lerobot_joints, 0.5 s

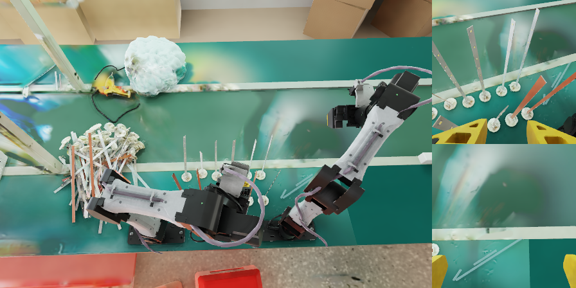R joints -41 90 109 -88 -18 -37, 273 -403 297, 46 1 -89, -1 -100 -2, 94. L joints -105 80 91 -87 -54 -78, 67 -39 316, 75 -35 -56, -37 -92 7, 30. Camera -183 17 980, 49 0 -87, -2 -100 -1
{"right_j1.pos": -41.3, "right_j2.pos": 90.0, "right_j3.pos": 108.6, "right_j4.pos": -87.7, "right_j5.pos": -17.8, "right_j6.pos": -36.7, "right_grip.pos": 100, "left_j1.pos": -105.0, "left_j2.pos": 79.8, "left_j3.pos": 91.2, "left_j4.pos": -87.1, "left_j5.pos": -54.2, "left_j6.pos": -77.7, "left_grip.pos": 32}

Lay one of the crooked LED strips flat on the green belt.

{"right_j1.pos": -41.3, "right_j2.pos": 90.0, "right_j3.pos": 108.6, "right_j4.pos": -87.7, "right_j5.pos": -17.8, "right_j6.pos": -36.7, "right_grip.pos": 100, "left_j1.pos": -102.8, "left_j2.pos": 82.4, "left_j3.pos": 90.6, "left_j4.pos": -87.1, "left_j5.pos": -54.0, "left_j6.pos": -77.8, "left_grip.pos": 31}
